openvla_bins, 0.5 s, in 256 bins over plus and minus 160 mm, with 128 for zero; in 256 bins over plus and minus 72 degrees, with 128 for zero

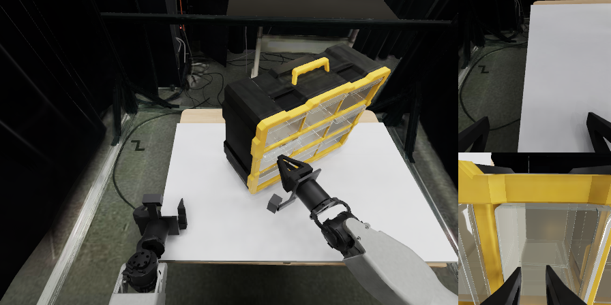R 138 22 591, -50 -69 53, -1 -60 -80, 22. L -185 149 666, -1 -50 87, 100 -1 1, 89. Camera 640, -1 -60 -80

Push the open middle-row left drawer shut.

127 126 129 128 128 128 63 128 128 128 128 128 128 245
